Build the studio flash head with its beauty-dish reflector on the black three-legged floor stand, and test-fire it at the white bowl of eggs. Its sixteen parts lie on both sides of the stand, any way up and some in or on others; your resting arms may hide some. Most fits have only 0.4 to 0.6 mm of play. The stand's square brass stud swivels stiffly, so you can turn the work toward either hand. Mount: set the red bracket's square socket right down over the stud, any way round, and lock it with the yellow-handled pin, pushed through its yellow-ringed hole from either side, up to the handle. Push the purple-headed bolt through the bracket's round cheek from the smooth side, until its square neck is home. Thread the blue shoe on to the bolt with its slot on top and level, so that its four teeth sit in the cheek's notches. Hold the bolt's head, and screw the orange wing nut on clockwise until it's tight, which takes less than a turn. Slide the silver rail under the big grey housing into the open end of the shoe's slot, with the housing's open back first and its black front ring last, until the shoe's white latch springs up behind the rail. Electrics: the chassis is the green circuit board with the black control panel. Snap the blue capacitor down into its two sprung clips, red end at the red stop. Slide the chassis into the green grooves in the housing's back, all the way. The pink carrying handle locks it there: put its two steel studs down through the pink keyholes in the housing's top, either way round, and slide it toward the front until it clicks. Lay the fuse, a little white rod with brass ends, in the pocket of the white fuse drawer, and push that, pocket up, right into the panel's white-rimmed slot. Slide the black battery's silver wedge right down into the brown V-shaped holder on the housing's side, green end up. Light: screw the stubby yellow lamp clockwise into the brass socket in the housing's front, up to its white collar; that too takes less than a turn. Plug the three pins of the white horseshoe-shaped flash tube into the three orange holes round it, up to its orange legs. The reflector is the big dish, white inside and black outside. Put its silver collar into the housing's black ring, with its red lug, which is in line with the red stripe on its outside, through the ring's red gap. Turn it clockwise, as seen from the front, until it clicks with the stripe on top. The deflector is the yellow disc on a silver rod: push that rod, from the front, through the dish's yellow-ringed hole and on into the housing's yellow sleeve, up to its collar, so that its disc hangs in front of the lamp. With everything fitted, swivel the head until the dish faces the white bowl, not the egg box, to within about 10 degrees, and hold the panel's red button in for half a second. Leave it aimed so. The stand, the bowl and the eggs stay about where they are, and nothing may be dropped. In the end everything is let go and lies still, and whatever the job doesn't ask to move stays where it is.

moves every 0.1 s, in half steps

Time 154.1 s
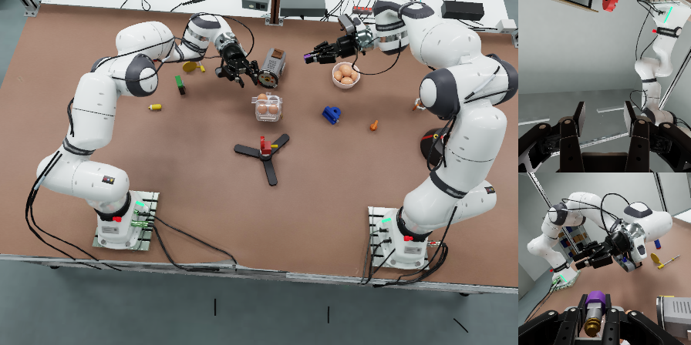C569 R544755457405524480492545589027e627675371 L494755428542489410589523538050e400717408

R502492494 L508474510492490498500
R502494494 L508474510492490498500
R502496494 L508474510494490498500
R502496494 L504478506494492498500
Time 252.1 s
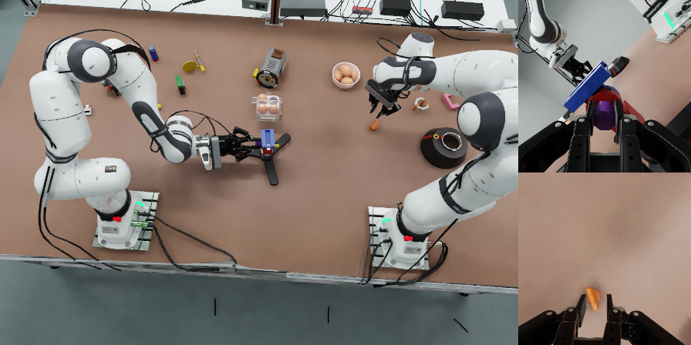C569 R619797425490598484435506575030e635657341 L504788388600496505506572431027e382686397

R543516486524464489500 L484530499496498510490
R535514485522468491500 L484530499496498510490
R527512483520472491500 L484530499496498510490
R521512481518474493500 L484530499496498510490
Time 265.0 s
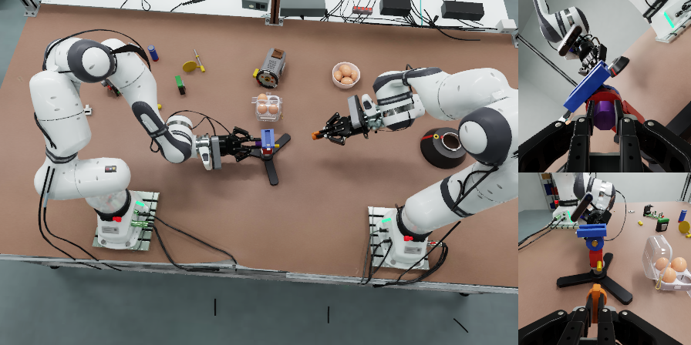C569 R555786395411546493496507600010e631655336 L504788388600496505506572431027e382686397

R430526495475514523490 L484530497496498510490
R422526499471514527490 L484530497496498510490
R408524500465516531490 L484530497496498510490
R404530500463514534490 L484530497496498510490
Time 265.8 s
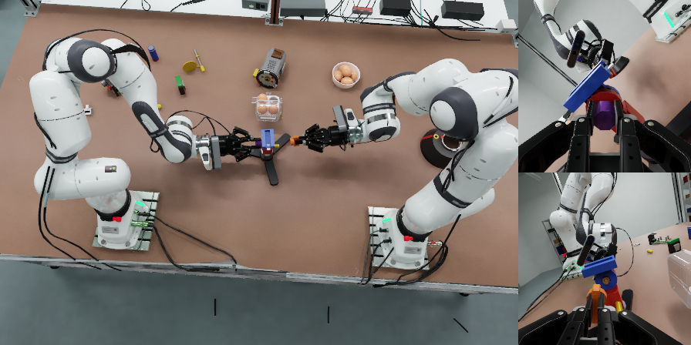C569 R534784388401511491496535594010e623664355 L504788388600496505506572431027e382686397

R437540517463508522490 L484530497496498510490
R445538518465506519490 L484530497496498510490
R453536520474506511490 L484530497496498510490
R459534522480506505490 L484530497496498510490
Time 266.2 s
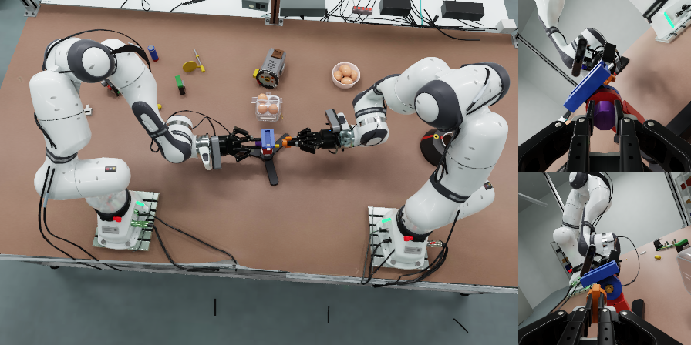C569 R528785388400500491492545589010e619670364 L504788388600496505506572431027e382686397

R463534522486506501490 L484530497496498508490
R469530519488506498490 L484530497496498508490
R471530519488506496490 L484530497496498510490
R471532517488506496490 L484530497496498510490
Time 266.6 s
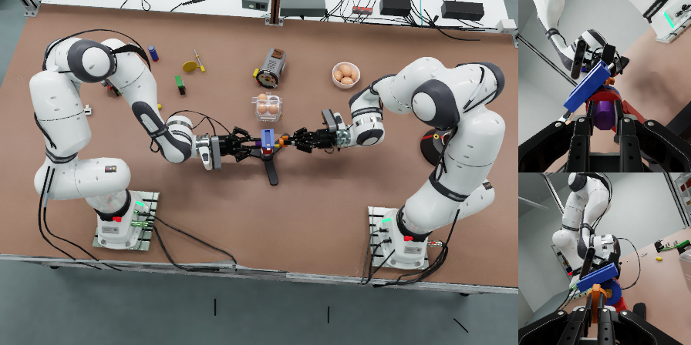C569 R525785388400498491491546588010e618672365 L504788388600496505506572431027e382686397

R469534515490506494490 L484530497496498508490
R471536513490506494490 L484530497496498510490
R475540513490506494490 L484530497496498510490
R481542513490504492490 L484530497496498508490
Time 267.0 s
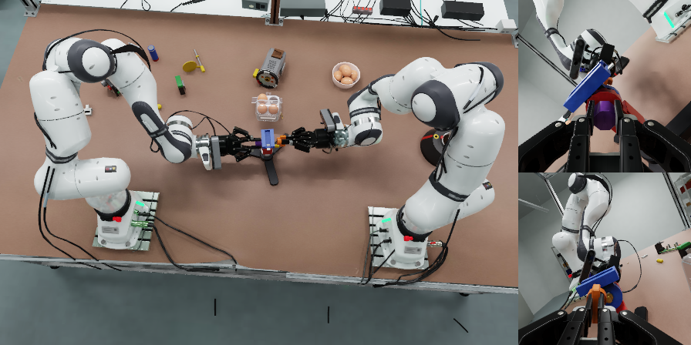C569 R523784388400497491491546588010e617672365 L504788388600496505506572431027e382686397

R483544515490504492490 L484530497496498508490
R485542515490504492490 L484530497496498510490
R485544515490504492490 L484530497496498510490
R486538511492504494490 L484530497496498508490
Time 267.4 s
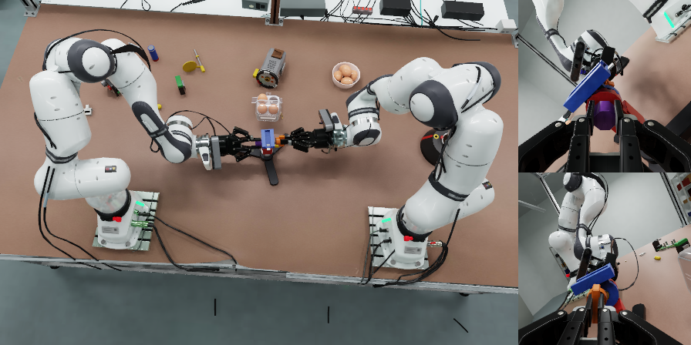C569 R522786389400499492493548587010e616673366 L504788388600496505506572431027e382686397

R490528506494502496490 L484530497496498508490
R496516504 L484530497496498510490
R502506506 L484530497496498510490
R504496506 L484530497496498508490
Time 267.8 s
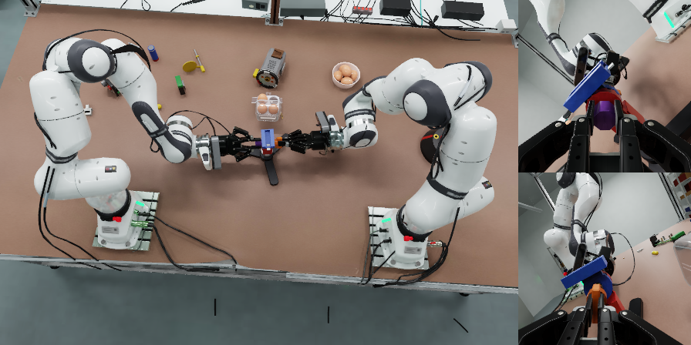C569 R520790390400500493494551586010e614675368 L504788388600496505506572431027e382686397

R506492504 L484530497496498508490
R504490500 L486530497496498508490
R502490496 L486530497496498508490
R502490496 L486530497496498508490
R502490496 L486530497496498508490
R502490496 L486530497496498510490
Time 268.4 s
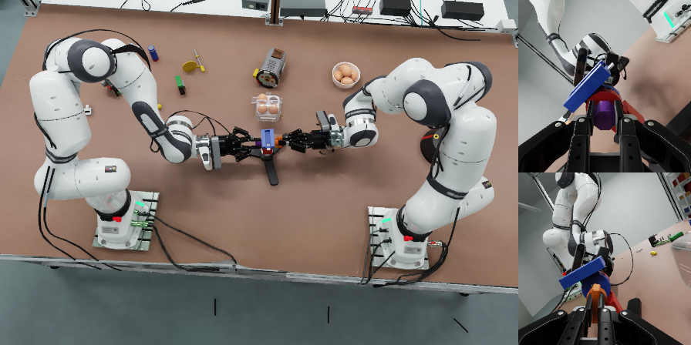C569 R520790390400500493494550586010e614675368 L504788388600496505506572431027e382686397

R502490496 L484530497496498510490
R504492496 L484530497496498508490
R504496496 L484530497496498508490
R506500494 L486530497496498510490
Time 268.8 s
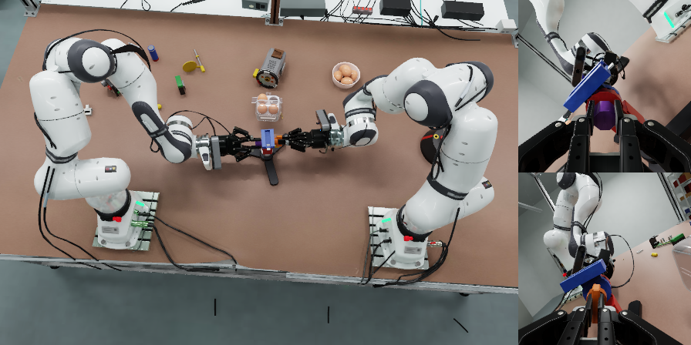C569 R520789391400500493494550586010e615675367 L504788388600496505506572431027e382686397

R506502494 L486530497496498508490
R506502494 L486530497496498508490
R504500498 L486530497496498510490
L486530497496498508490
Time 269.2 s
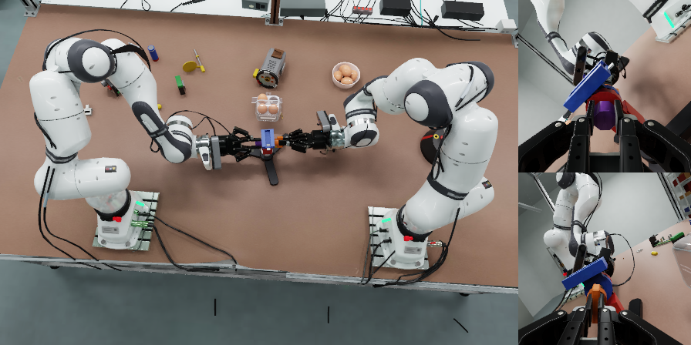C569 R521789390400500493494550586010e615675367 L504788388600496505506572431027e382686397

L486530497496498508490
L486530497496498510490
L486530497496498510490
L486530497496498508490
L486530497496498508490
R496500500500502502490 L486530497496498510490
R492500500500504504490 L486528497496498508490
R488500498 L486528497496498508490
R486500499 L486528497496498508490
R482502499 L486528497496498510490
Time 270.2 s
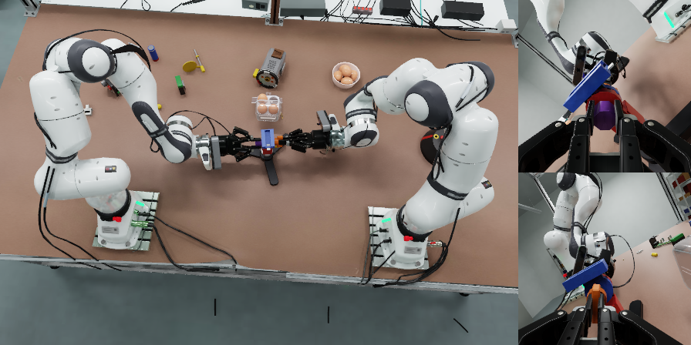C569 R521789390400499494494551586010e615674367 L504788388600496505506572431027e382686397

R480504499 L486528497496498510490
R476504499 L488524496496498508490
R474504501 L490518498496500506490
R476504501 L490518498498500506490
